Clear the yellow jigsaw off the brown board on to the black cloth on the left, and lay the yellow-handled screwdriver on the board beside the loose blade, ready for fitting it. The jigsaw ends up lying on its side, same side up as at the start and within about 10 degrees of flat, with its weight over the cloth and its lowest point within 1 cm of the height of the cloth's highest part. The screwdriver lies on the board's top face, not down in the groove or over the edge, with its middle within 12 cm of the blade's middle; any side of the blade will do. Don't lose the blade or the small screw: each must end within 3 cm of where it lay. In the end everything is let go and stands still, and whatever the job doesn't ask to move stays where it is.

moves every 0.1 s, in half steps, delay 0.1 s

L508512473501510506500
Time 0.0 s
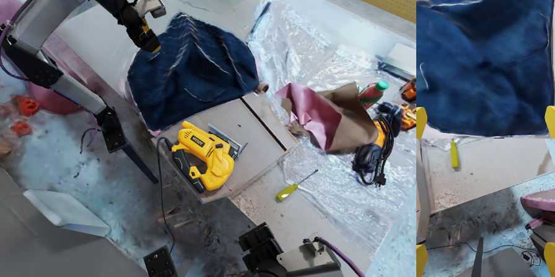C563 R533617242542588520544499410093 L454617402542588522545501411093

L516522447501520508500
L521530428501526511500
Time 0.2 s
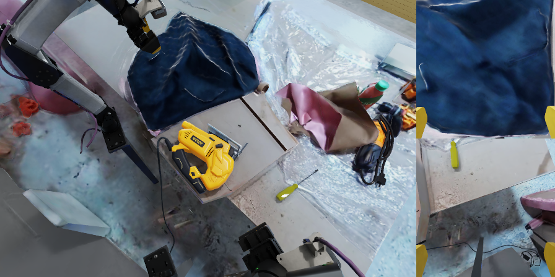C563 R533617242542588520544499410093 L455618400541589521542502409093

L518528422504528511493
L514520424507524508493
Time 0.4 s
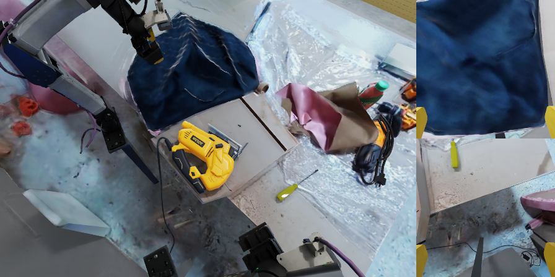C563 R533617242542588520544499410093 L458622393539591515532502405091

L513516429507522508500
L513518431505522507500
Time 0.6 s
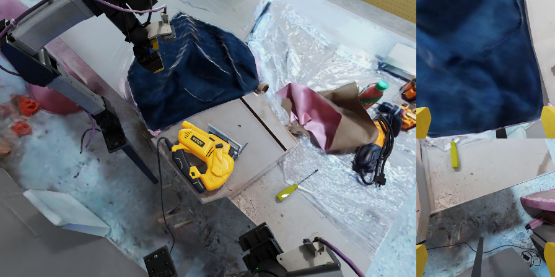C563 R533617242542588520544499410093 L460625386536592512523504403086

L515522433505522507500
L515524433504520508500
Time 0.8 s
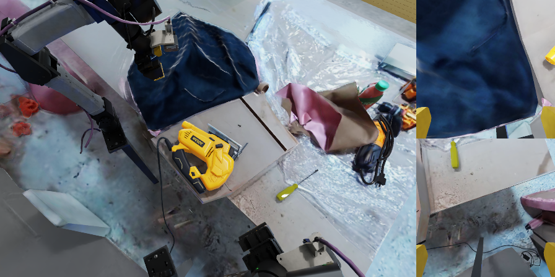C563 R533617242542588520544499410093 L461626382535593511517505402086

L519524431505522507493
L522526430505522509493
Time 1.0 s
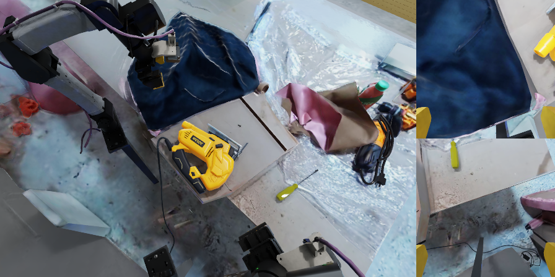C563 R533617242542588520544499410093 L463629373533594508506506400085

L524532435504520511500
L526536434504520514500
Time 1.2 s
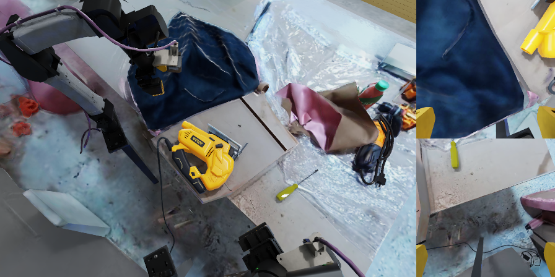C563 R533617242542588520544499410093 L464631367531595506497507400080

L525536433503522512500
L525534433504522511500
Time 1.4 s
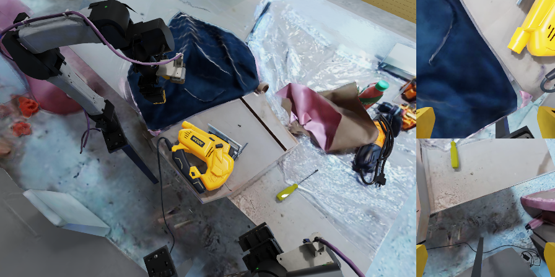C563 R533617242542588520544499410093 L466634361528596504489508401080

L524534430504522511494
L526534429504522511494
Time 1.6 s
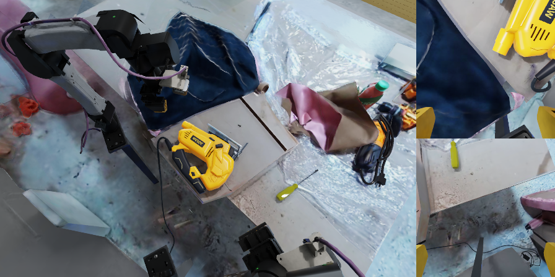C563 R533617242542588520544499410093 L468636356525597503482508402080

L527534430504524511500
L527530430503524510500
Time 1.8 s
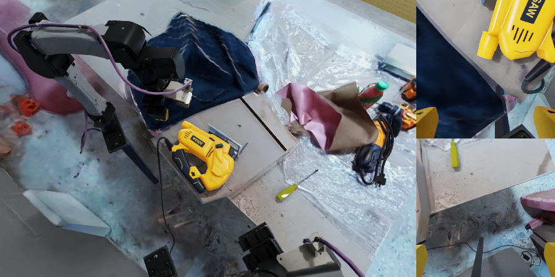C563 R533617242542588520544499410093 L470640348520598502472508404074

L531524428503524510500
L533518426502526507500
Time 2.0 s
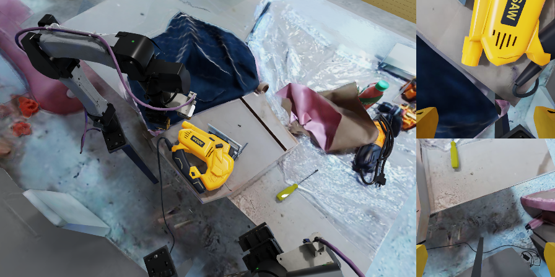C563 R533617242542588520544499410093 L471644343516599502466507406074

L531518422501528508493
L526522421500530510493
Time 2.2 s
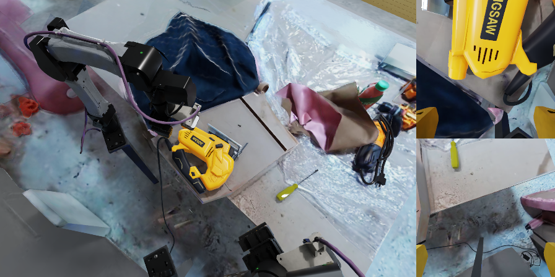C563 R533617242542588520544499410093 L474646336513599502459507409072

L525522423501532511500
L523526422500532513500
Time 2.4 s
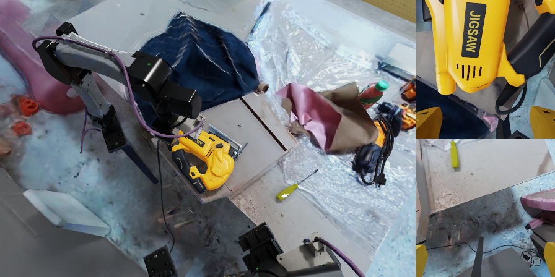C563 R533617242542588520544499410093 L476649330511599502453507412068

L519526421499534514500
L514524424499532514500
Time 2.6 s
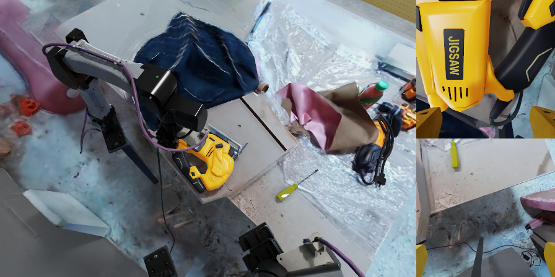C563 R533617242542588520544499410093 L480651324510600502446507416068

L503516444499524514500
L497512455499522514493
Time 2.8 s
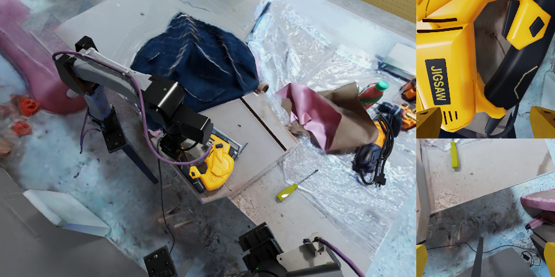C563 R533617242542588520544499410093 L482654318508600501440506420068

L491510463500520516493
L489512466499518517500
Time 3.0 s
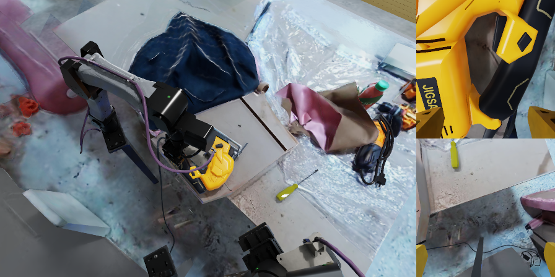C563 R533617242542588520544499410093 L484655315508600500436505423063

L484514469501518518500
L481512475501516518500
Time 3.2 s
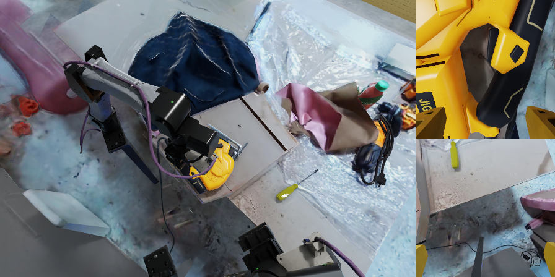C563 R533617242542588520544499410093 L485656312507600500433505425061

L480508480502514517500
L479506481502512517500
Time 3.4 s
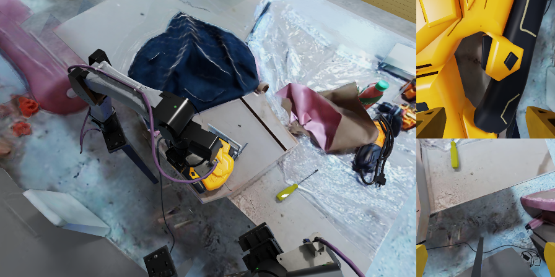C563 R533617242542588520544499410093 L486657310506600500431504427061

L479508481502512517500
L478508483502512517500
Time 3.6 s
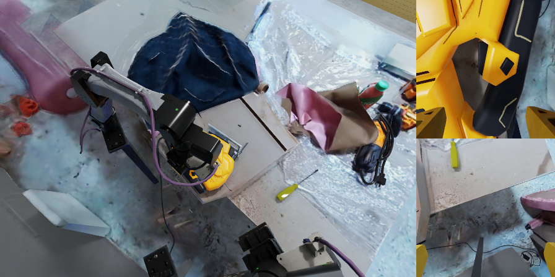C563 R533617242542588520544499410093 L486657309505600500430504429061

L477508484502510517500
L475506490500508516500
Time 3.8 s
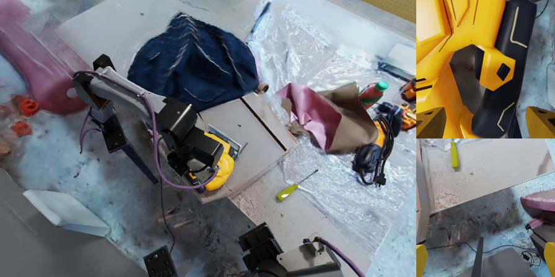C563 R533617242542588520544499410093 L487657307504600500429503430061

L477504494502506514500
L476502499502506514500
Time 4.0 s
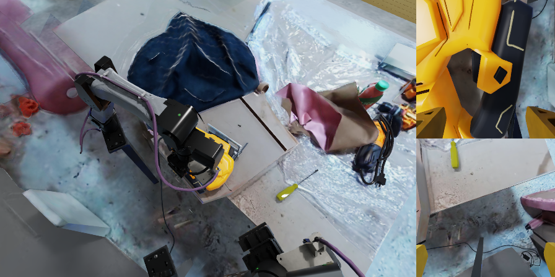C563 R533617242542588520544499410093 L487658306504600500428503431061

L476502499502506514500
L476504499502506514500
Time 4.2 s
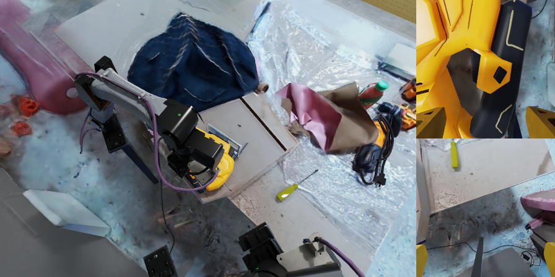C563 R533617242542588520544499410093 L487658306504600500428503431061

L476504499502504514500
L478504498501504511500
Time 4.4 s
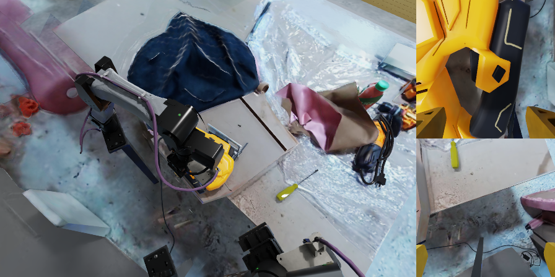C563 R533617242542588520544499410093 L486658306502600500427502432061

L483502499501502508500
L490500500
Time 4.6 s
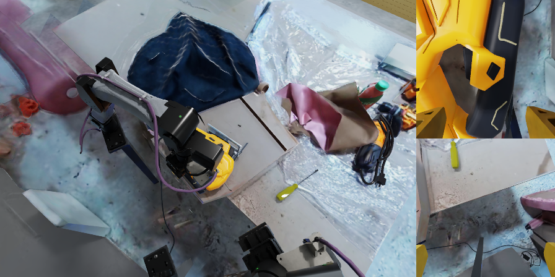C563 R533617242542588520544499410093 L485658306499600501426500432061

L496498502
hold
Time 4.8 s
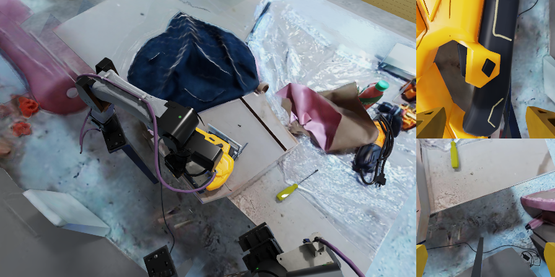C563 R533617242542588520544499410093 L484658306498600501426499433061

hold
hold
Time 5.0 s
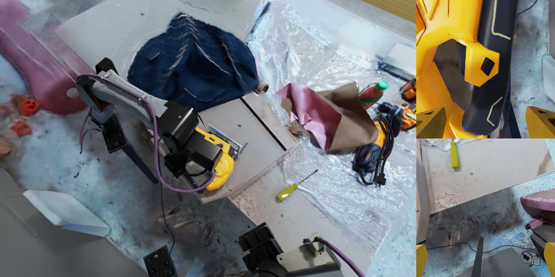C563 R533617242542588520544499410093 L483658306498600501426499433061

hold
L500514503497500498500
L495528506495500493500
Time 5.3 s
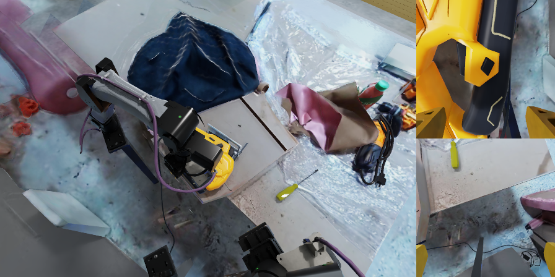C563 R533617242542588520544499410093 L483658306497600501426499433061

L496544505495500493500
L506532499491500488500
